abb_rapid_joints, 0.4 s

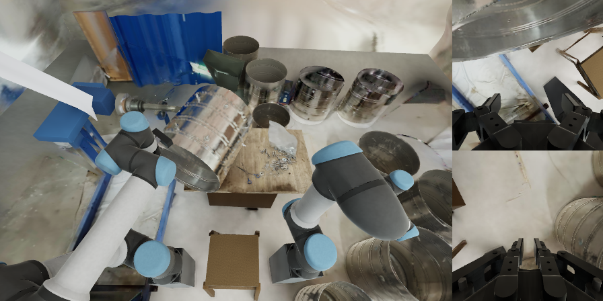R joints -257 -91 137 -136 -90 -51, 216 -632 69, 0 0 -100, -42 -91 0, 16. L joints -205 -117 117 -89 -90 17, 324 310 310, 0 0 -100, -67 -74 0, 85. Camera -126 40 1070, 57 -2 -82, -3 -100 0
T_ROB_R: MoveAbsJ [-256.6,-90.9,137.0,-135.8,-89.9,-51.5], vmax, fine, tool0;
T_ROB_R: g_MoveTo 16.3;
T_ROB_L: MoveAbsJ [-204.8,-117.5,116.7,-89.2,-89.8,17.4], vmax, fine, tool0;
T_ROB_L: g_MoveTo 84.9;

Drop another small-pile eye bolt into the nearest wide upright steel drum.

T_ROB_R: MoveAbsJ [-229.8,-91.7,137.8,-135.9,-90.0,-21.6], vmax, fine, tool0;
T_ROB_R: g_MoveTo 16.6;
